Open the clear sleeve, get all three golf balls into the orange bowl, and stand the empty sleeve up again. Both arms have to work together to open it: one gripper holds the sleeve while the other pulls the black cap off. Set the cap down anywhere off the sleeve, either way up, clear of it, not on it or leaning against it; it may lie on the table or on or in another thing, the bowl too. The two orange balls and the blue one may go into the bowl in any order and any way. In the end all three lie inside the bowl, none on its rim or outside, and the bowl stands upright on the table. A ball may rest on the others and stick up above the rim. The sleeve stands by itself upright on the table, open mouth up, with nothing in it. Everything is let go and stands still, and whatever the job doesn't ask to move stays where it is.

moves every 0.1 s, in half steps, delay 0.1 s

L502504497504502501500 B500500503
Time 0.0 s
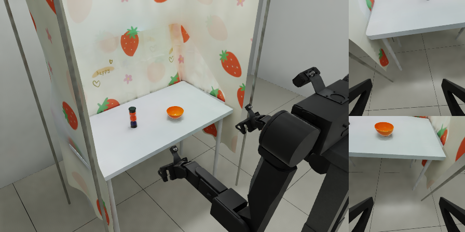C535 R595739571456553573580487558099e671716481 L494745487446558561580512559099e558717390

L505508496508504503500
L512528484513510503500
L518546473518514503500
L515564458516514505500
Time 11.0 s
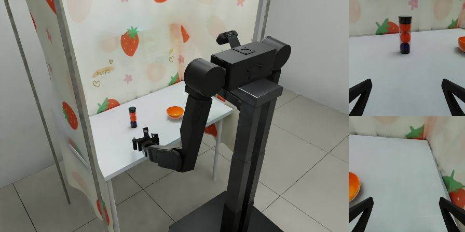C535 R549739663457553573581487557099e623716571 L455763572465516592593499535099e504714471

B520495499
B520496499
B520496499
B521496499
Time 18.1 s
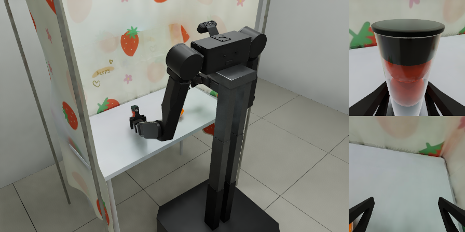C535 R519738683444557561567487573093e606717604 L441764626471517594596498530046e482715521

R455492450496482502500 L509476504504508505490
R455494450496482502500 L509482501502510504490
R449494444496480499500 L512484501502514504490
R438490435494476501500 L512486501501516506490
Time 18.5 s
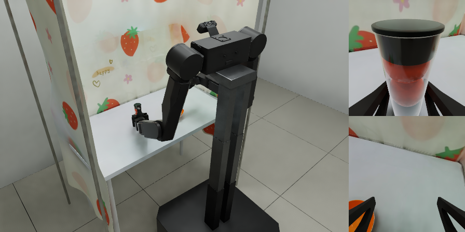C535 R512738675439559553558488581093e605717604 L446763628478516596597496522046e482715521

R448486450495482504500 L497486498500510507490
R451486455498484503495 L492482497503510507490
R443482449496480502495 L502482501503514507490
R433480439496476502500 L504482505503516507490
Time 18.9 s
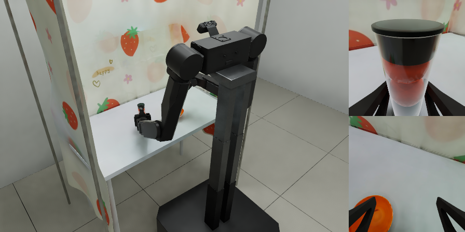C535 R504738665434562542547491588088e602717604 L451764628488517598599496513046e481714521

R449478461499484504500 L490478503503510507490
R454482462498484503500 L485478507503510507490
R448484452497480500500 L493478507503514507490
R435482440497476500500 L499480509504516508490
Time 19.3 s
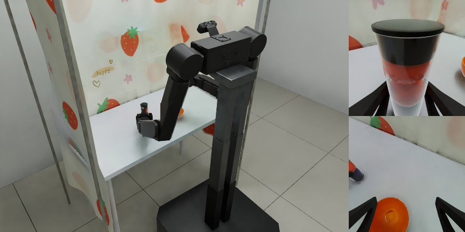C535 R496736656429563532536492593088e598717605 L456763630497517599600496503046e479713521

R447484454496482502500 L491482506504512508490
R450490456496484502494 L490486503501512506490
R449496451496480499494 L493484503501514506490
R437492437493476500500 L495482506503514507490
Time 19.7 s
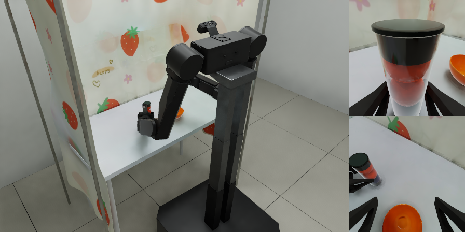C535 R485734646425563519521495598082e593717607 L461762631509516598600496491046e476712523

R450490454494482501500 L491482506503510507490
R457492461497486500500 L488484503503508507490
R461498462497486498500 L487486501501508506490
R459496458496484499500e473492520 L486488502501508506490
